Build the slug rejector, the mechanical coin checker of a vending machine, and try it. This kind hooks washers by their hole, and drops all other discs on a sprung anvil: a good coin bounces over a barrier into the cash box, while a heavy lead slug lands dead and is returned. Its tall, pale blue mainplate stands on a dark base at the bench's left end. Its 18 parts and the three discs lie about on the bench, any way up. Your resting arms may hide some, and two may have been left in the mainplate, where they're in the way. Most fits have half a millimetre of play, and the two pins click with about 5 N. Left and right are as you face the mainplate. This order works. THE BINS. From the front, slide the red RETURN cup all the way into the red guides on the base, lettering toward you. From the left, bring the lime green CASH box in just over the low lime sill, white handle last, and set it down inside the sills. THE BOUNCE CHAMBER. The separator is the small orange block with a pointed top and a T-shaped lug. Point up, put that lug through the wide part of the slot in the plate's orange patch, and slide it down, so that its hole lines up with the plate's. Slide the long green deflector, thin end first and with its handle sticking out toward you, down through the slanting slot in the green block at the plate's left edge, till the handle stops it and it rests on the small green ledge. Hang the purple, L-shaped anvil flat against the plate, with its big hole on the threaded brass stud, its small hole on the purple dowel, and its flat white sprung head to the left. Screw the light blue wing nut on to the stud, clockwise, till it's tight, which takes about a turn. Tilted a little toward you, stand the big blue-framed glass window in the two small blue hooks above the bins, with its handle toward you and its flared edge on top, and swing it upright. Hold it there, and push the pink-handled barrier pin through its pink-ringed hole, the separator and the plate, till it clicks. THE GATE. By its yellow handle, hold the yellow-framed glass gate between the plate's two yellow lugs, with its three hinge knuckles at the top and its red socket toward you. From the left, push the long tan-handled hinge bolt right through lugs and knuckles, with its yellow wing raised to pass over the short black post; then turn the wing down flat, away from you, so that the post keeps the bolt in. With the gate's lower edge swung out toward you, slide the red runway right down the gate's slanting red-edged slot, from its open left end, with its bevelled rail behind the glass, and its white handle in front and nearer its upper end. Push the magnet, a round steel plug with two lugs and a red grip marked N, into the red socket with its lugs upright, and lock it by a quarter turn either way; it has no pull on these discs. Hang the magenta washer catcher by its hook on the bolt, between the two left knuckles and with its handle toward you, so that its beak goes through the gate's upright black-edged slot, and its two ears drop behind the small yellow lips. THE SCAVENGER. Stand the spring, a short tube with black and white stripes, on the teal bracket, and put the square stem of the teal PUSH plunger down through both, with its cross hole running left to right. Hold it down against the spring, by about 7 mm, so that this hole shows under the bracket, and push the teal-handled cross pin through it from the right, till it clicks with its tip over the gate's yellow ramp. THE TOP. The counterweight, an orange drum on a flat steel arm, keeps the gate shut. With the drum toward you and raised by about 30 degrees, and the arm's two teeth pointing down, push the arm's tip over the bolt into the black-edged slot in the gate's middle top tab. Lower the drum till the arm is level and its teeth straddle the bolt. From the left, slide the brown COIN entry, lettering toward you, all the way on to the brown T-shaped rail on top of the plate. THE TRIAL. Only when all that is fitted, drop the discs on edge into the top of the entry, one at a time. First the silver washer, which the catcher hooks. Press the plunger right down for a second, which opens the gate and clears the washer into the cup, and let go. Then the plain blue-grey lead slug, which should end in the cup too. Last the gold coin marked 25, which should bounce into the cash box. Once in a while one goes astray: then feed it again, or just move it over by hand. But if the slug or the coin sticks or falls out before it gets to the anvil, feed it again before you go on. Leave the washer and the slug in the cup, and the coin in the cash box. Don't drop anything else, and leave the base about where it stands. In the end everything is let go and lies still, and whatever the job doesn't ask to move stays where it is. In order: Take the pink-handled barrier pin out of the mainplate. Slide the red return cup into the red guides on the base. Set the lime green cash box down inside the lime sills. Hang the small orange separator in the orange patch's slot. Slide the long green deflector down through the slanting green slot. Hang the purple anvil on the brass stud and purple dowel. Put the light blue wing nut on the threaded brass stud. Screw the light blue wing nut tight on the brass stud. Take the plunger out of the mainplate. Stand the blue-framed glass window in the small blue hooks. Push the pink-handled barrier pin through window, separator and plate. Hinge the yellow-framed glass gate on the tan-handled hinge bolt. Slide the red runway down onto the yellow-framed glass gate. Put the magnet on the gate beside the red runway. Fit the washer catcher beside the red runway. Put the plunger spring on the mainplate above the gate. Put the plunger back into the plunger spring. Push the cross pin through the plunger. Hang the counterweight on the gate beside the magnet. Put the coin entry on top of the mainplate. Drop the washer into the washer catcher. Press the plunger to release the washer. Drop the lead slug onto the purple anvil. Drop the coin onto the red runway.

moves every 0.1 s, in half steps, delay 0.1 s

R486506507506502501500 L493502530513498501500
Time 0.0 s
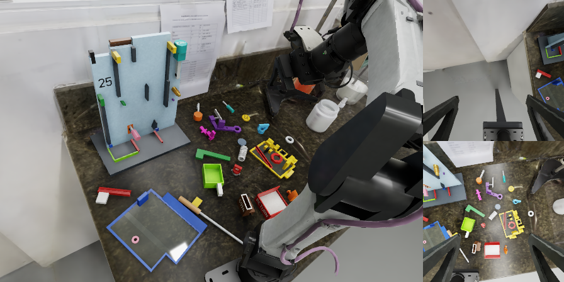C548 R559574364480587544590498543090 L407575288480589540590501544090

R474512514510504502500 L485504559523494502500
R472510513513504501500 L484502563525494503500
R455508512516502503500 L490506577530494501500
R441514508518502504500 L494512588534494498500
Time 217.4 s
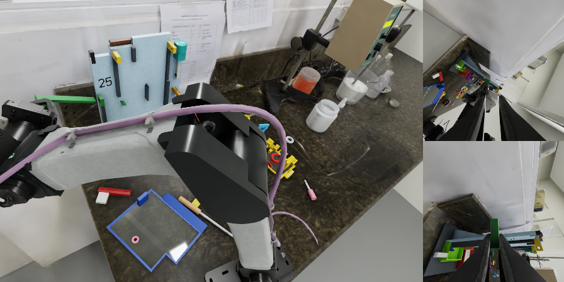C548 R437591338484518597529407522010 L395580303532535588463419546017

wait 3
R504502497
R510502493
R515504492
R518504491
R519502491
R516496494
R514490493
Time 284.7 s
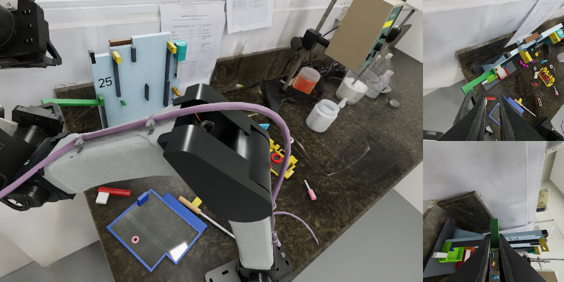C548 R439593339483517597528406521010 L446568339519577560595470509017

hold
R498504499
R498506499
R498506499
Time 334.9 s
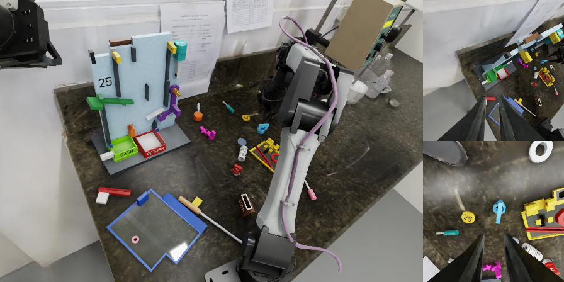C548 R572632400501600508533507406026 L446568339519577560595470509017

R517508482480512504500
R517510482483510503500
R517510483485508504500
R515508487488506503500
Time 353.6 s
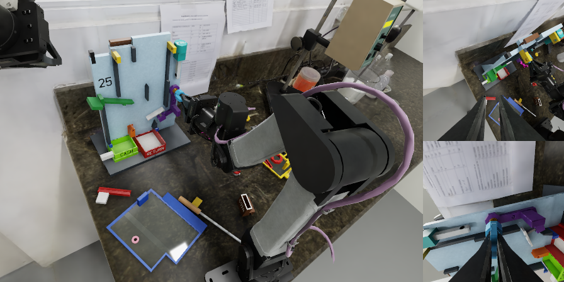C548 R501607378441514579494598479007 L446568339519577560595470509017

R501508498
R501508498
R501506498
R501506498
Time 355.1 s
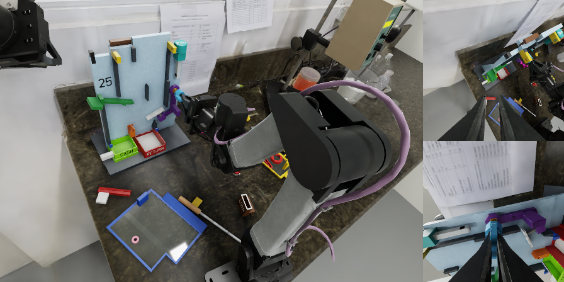C548 R501607378441513579494598479007 L446568339519577560595470509017

R502510496
R502510496
R502508496
R501506498
R501506498
R501506498
R501506498
R501506498
R501506498
R501504498
R500504500
R502504501
R500504500
R500504500
R500504500
hold
R500504500
R498504499
R500504500
hold
R500504500
R497506501
R496506503
R498504504
R498506504
R497506505
R497506505505498504494
R497506507511498510494
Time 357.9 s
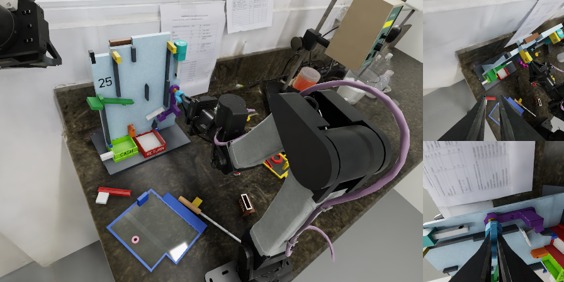C548 R501607378440513579494598480007 L446568339519577560595470509017

R497506507517498515494
R496506503519500516494
R496504500515500511494
R495500502507500508494
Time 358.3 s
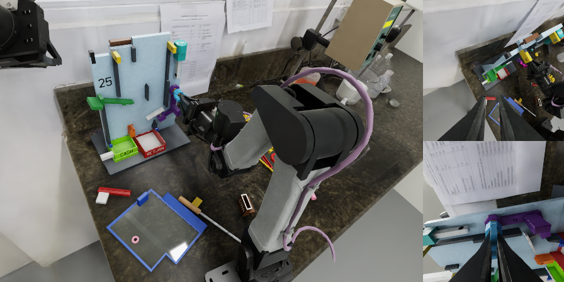C548 R500608380439501579488599489007 L446568339519577560595470509017

R499500502
hold
hold
hold
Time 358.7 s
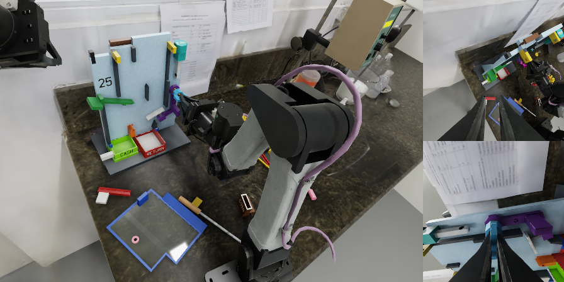C548 R500608380439501579487598489007 L446568339519577560595470509017

hold
hold
hold
hold
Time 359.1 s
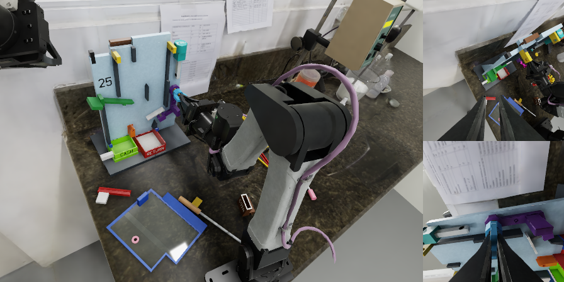C548 R500608380439500579486598489007 L446568339519577560595470509017

hold
R502500501488500516494
R502500501476500533494
R500500500477500529494
R500500500484500519494
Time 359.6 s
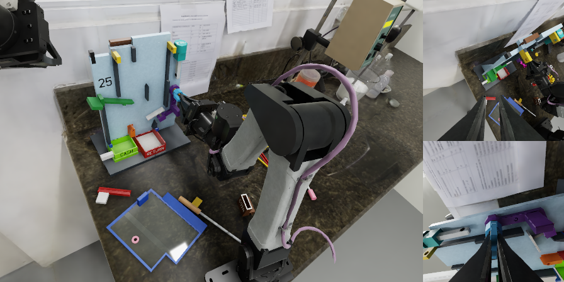C548 R500608380439500579476596482007 L446568339519577560595470509017

R502500501493500510494
R502500501496500505494
hold
hold
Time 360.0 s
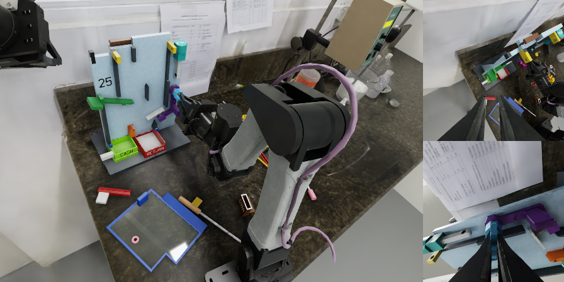C548 R500608380439500580472594479007 L446568339519577560595470509017

hold
R500500500500500500540
R500500500500500500540
R500496500502500501535
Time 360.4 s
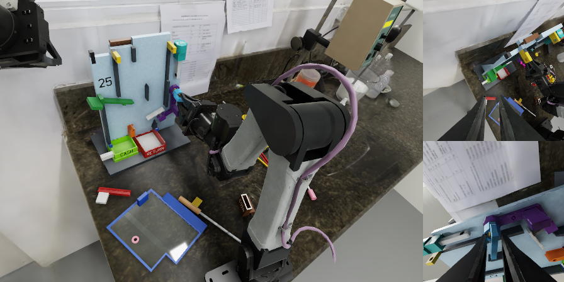C548 R500610380440503580473593476045 L446568339519577560595470509017

R500484500505500503509
R500482500507500503505
R500482500507500503500
R500482500507500503500
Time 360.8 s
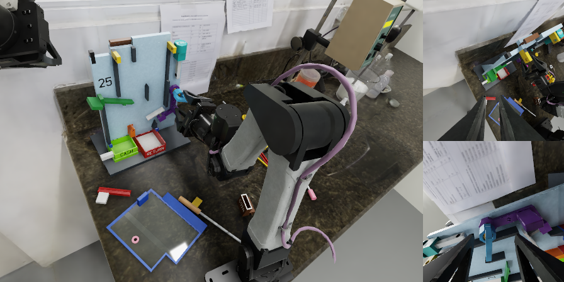C548 R500610380440503580473593476054 L446568339519577560595470509017

R500484500507500503500
R503488495506500501500
R507492490505500498500
R507498490529502461500
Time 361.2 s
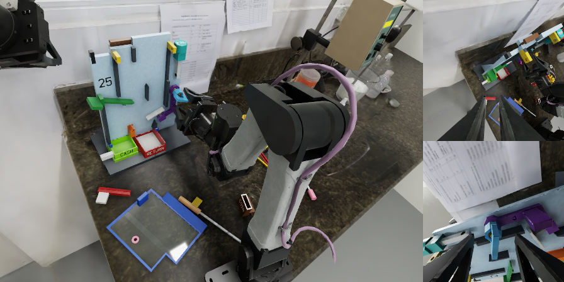C548 R500608380440500580472594479054 L446568339519577560595470509017

R506498492555502424500
R503494495578502395500
R502492496590502379500
R502492496595502372500
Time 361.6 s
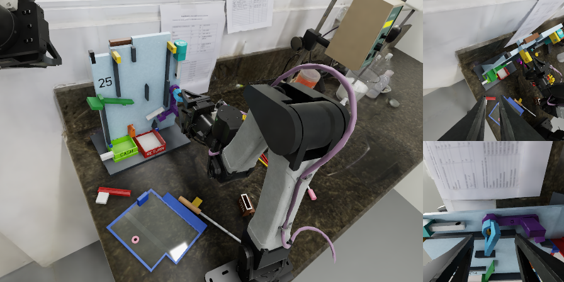C548 R500609379440501580518598512054 L446568339519577560595470509017

R502492496599502370500
R504494497599502368500
R502494496600502366500
R502494496600502366500
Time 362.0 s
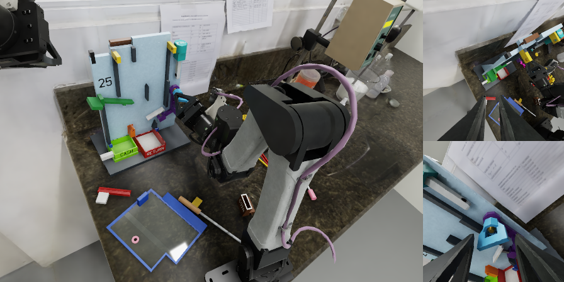C548 R500609379440501580562563547054 L446568339519577560595470509017

R500494496600502366500
R502494496600502366500
R502494496599502368500
R502492496599502368500
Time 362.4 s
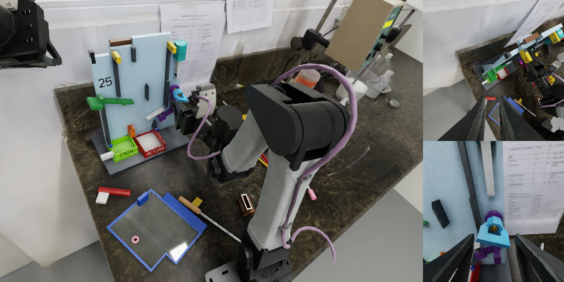C548 R500609379440501580579489560054 L446568339519577560595470509017

R502492496599502368500
R502492496599502368500
R502492496599502368500
R502492496572502403500
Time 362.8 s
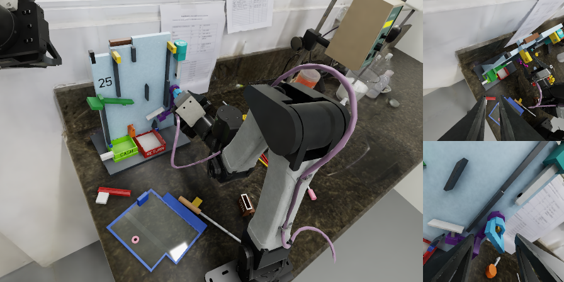C548 R500609379440501580549421538054 L446568339519577560595470509017

R502492496546500440500
R502492496523500469500
R502492496512500484500
R500492496506500492500
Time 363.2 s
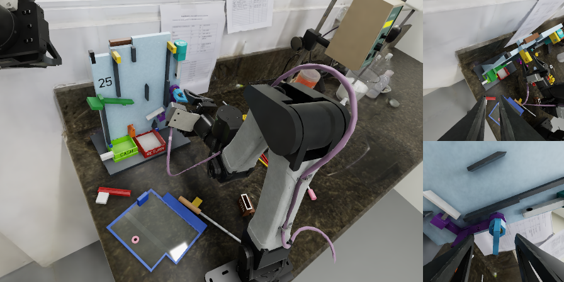C548 R500609379440500580528406522054 L446568339519577560595470509017

R502494496
R502498496
R501506498
R501508498
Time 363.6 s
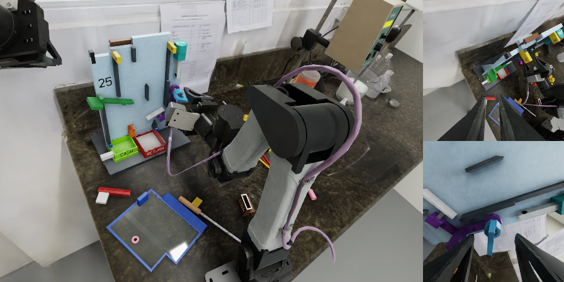C548 R500607379440499580526405519054 L446568339519577560595470509017

R500506500
R500502500
hold
hold
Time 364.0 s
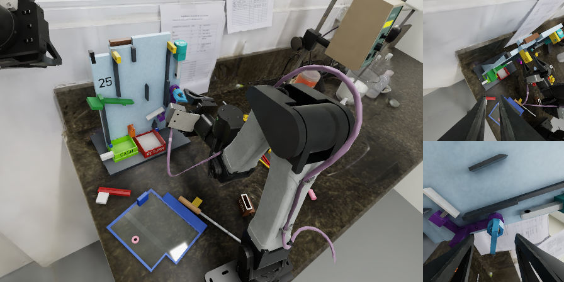C548 R501608379440501580525405520054 L446568339519577560595470509017

R502498501499500502460
R500498500499500502460
R500498500499500502466
R498498499499500502486
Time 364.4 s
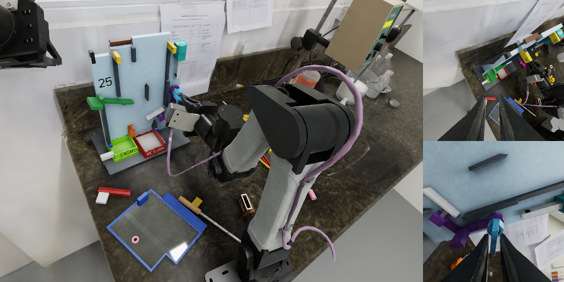C548 R501608379440500580526405520006 L446568339519577560595470509017

R500502500499500502494
R500502500500500500495
R502502501500500500495
hold
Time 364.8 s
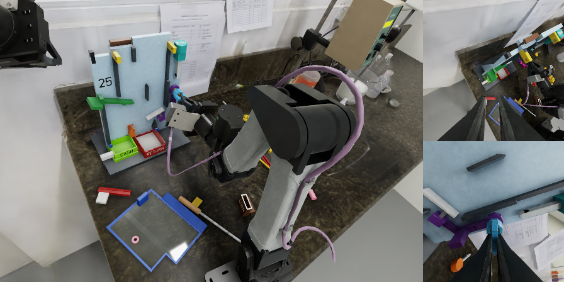C548 R501608379440500580526406520006 L446568339519577560595470509017

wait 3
R498502499474498536495
R497502501446498574495
R497502501425498604495
R497502501414496619495
R499502502408498625495
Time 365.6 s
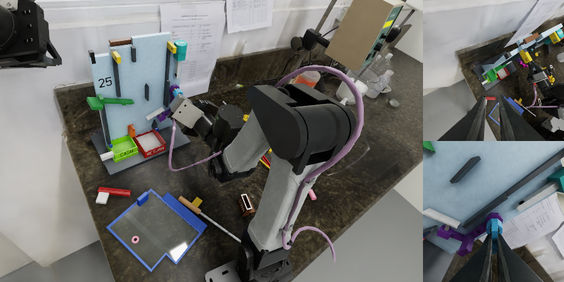C548 R501608379440500580559432544006 L446568339519577560595470509017

R498502504405498628495
R498502504404496630495
R498502504403498631495
R499502502402496633495
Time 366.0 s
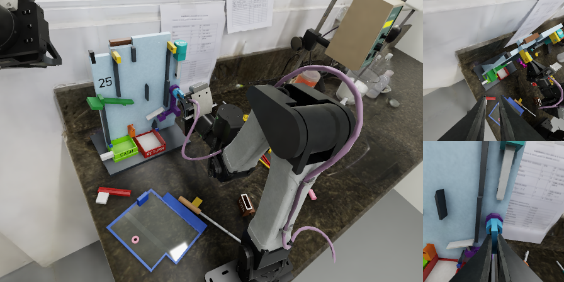C548 R500608379440500580580502560006 L446568339519577560595470509017

R497502501402496633495
R499502502402498633495
R497502501402498633495
R499502502403498631495
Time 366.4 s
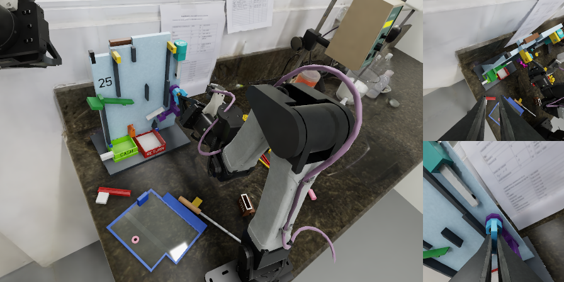C548 R500608380440500580555573541006 L446568339519577560595470509017

R501502503403498631495
R499502502403498631495
R499502502403498631495
R499502502430498593495
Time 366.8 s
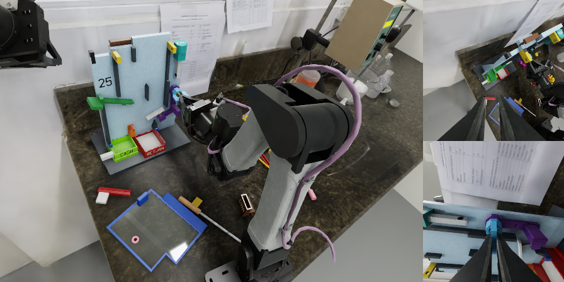C548 R500608380440501580490599492006 L446568339519577560595470509017

R502502501458500557495
R500502500480500528495
R500502500491500514495
R502502501497500507495
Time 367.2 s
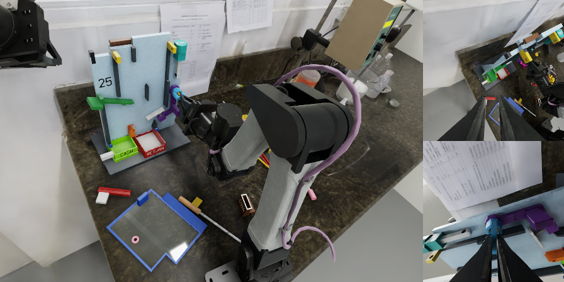C548 R500608380440501580473594479006 L446568339519577560595470509017

hold
hold
hold
hold
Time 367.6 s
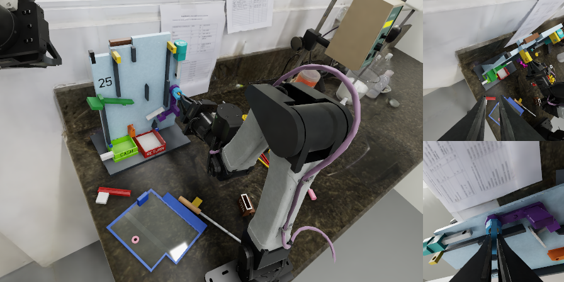C548 R500608380440500580471593478006 L446568339519577560595470509017

hold
hold
R498502499501500498540
R498502499501500498540
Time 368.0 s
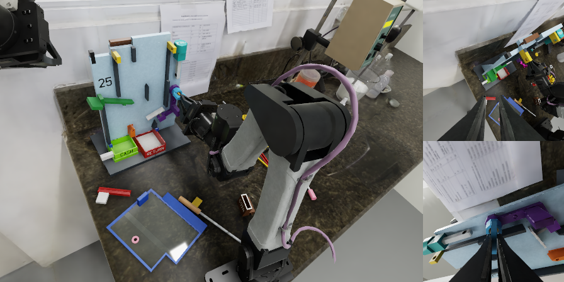C548 R500608380440500580471593478019 L446568339519577560595470509017

R500502500501500498535
R502500501501500498510
R500500500499500497505
hold
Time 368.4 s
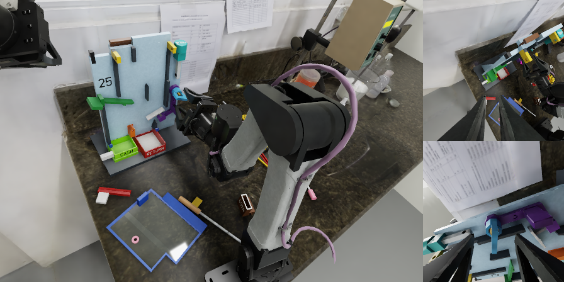C548 R500608380440500580471593478054 L446568339519577560595470509017

hold
hold
R500496500501500498500
R500494500
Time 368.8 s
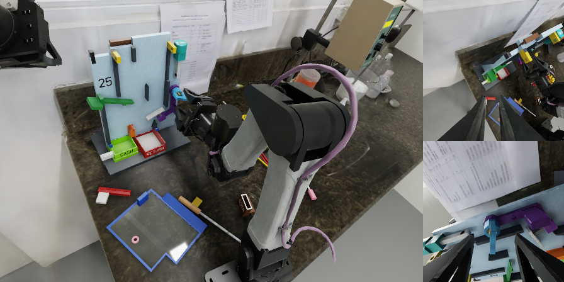C548 R500609380440501580472593478054 L446568339519577560595470509017

R500492500530500463500
R500490500558502428500
R500490500579502398500
R500492500590502383500
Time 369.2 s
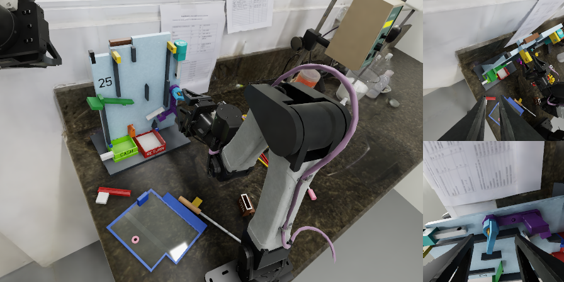C548 R500609380440501580497600496054 L446568339519577560595470509017

R500492500595502377500
R500494500597502373500
R500494500598502371500
R500494500600502372500
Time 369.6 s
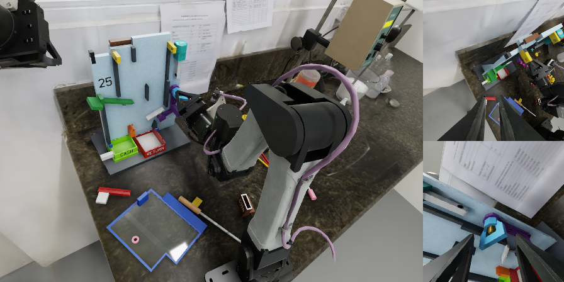C548 R500609380440501580558570543054 L446568339519577560595470509017

R500494500600502370500
R500492500600502370500
R500494500600502370500
R500492500599502370500
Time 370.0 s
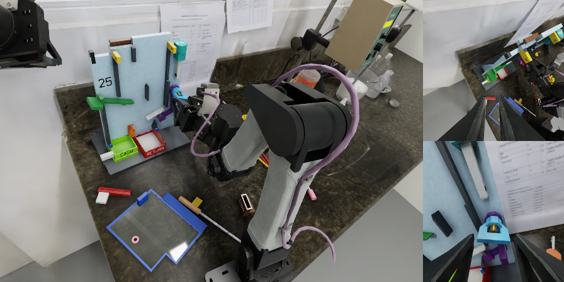C548 R500609380440501580580508560054 L446568339519577560595470509017

R500492500600502372500
R500492500598502371500
R500494500598502371500
R497494501598502371500
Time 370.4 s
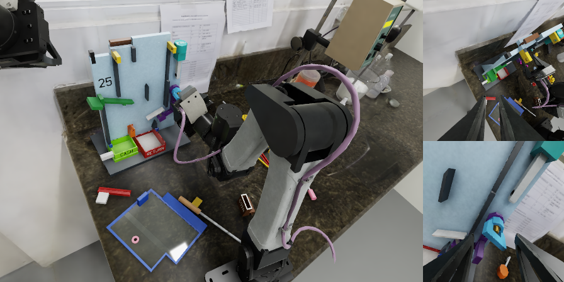C548 R500608380440501580560434546054 L446568339519577560595470509017

R497496501572502408500
R500496500543500445500
R502496501522500473500
R500496500511500490500
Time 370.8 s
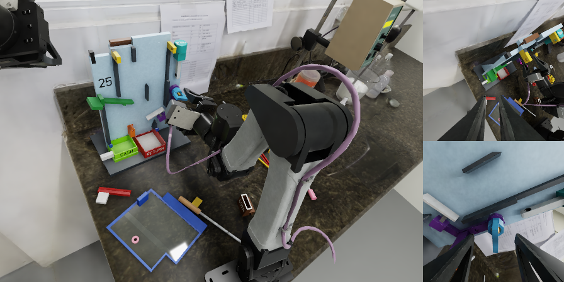C548 R500608380440501580529407523054 L446568339519577560595470509017

R497496501506500496500
R499496502
R500496500
R500496500
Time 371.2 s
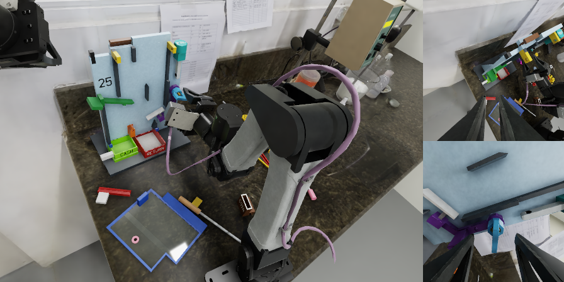C548 R500608380440500580526406520054 L446568339519577560595470509017

hold
hold
hold
R499502502497500501460
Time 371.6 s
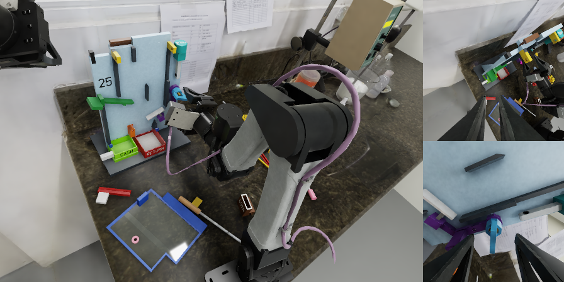C548 R500607380440499580527406519054 L446568339519577560595470509017

R500502500497500501460
R500502500497500501466
R499502502497500501486
R500502500497500501494
